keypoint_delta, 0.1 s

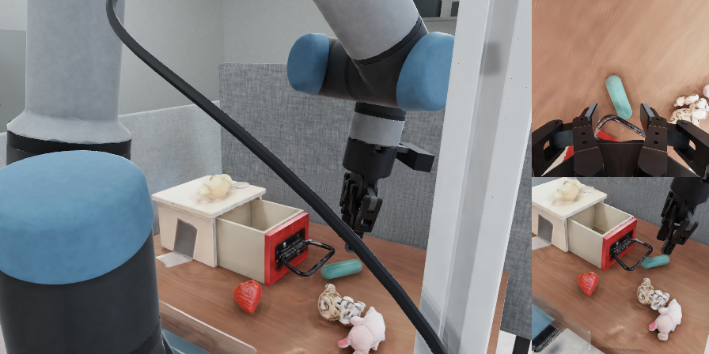R 134 281 593, -17 98 -3, 3 -3 -100, 47. Camera 354, 0 30 96, 100 0 0

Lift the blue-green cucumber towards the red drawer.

R517508503481496503499499495
